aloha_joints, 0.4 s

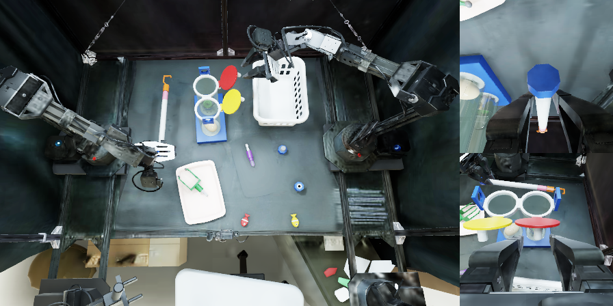R joints -41 -9 22 52 45 -73, 186 -63 261, -5 80 -60, 100 7 2, 33. L joints -26 -11 43 25 69 53, -11 231 112, 42 -5 -91, 3 100 -4, 18. Camera -320 -10 1021, 29 0 -96, -1 -100 0
[-0.455, -0.198, 0.754, 0.434, 1.201, 0.925, 0.29, -0.724, -0.153, 0.381, 0.904, 0.792, -1.267, 0.55]

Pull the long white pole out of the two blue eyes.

[-0.449, -0.251, 0.598, 0.409, 1.284, 0.893, 0.00, -0.646, -0.195, 0.294, 0.617, 0.897, -0.974, 0.75]
